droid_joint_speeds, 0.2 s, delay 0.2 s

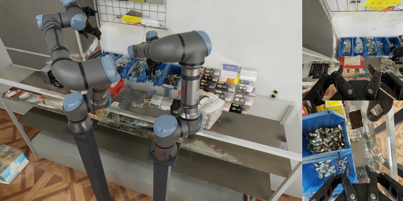R joints -49 -99 -106 -65 90 140, 479 -32 152, -1 -1 -100, -99 16 0, 62. L joints -45 -54 -110 -85 69 41, 383 333 421, 49 -2 -87, 0 -100 2, 87. Camera -696 -447 978, 72 26 -65, 34 -94 0

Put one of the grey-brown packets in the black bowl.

[0.13, -0.11, -0.41, 0.52, 0.00, 1.78, 0.22, 0.00, 0.00, 0.00, 0.00, 0.00, 0.00, 0.00]
